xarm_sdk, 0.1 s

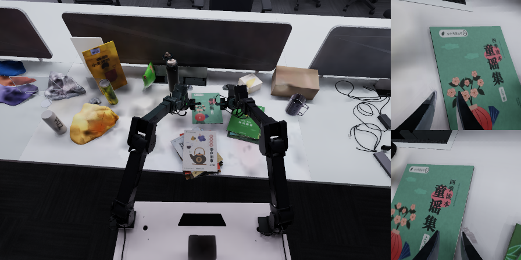R 608 -107 45, 56 42 -71, 30 -91 -30, 28. L 597 67 45, 60 -35 -73, -17 -94 31, 27. Camera -166 26 978, 54 1 -84, 3 -100 1
right.set_servo_cartesian([608.4, -107.0, 45.1, -157.4, -39.5, 3.8])
right.set_gripper_position(266)
left.set_servo_cartesian([596.6, 67.4, 44.8, 157.1, -38.1, 4.1])
left.set_gripper_position(258)

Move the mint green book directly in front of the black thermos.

right.set_servo_cartesian([607.4, -107.9, 26.5, -158.1, -37.9, 4.6])
right.set_gripper_position(264)
left.set_servo_cartesian([597.3, 66.6, 31.2, 157.2, -38.6, 3.7])
left.set_gripper_position(253)
